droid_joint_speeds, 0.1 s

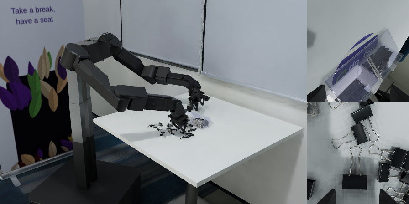R joints -62 15 78 -55 -62 16 59, 566 -47 31, 17 25 -95, 83 -56 0, 39. L joints 45 -29 -29 49 113 35 -58, 598 263 58, 40 -72 -56, 62 -24 75, 60. Camera 987 -1670 802, -32 88 -34, 94 34 0

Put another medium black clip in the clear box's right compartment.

[0.01, -0.03, 0.01, 0.00, 0.02, -0.03, -0.01, 0.60, 0.00, 0.00, 0.00, 0.00, 0.00, 0.00, 0.00, 0.39]
